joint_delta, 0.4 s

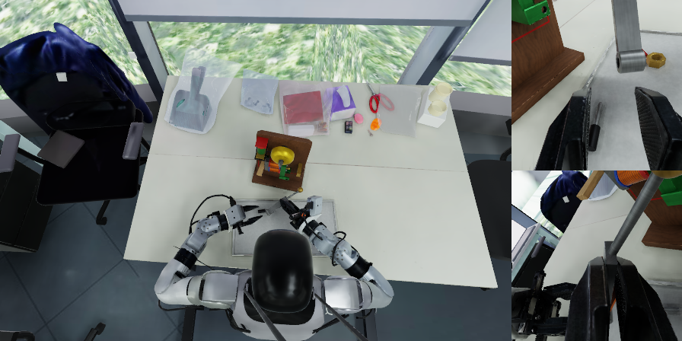R joints -14 -45 27 -42 88 11 -20, 265 -18 153, 72 67 -18, 40 -61 -68, 6. L joints -5 55 -15 -18 -34 0 -39, 244 62 98, 39 -89 -23, -92 -37 -9, 28. Camera -33 51 1038, 41 2 -91, 4 -100 -1

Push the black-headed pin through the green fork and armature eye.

R542422427489572496552494 L312504404753596501322501
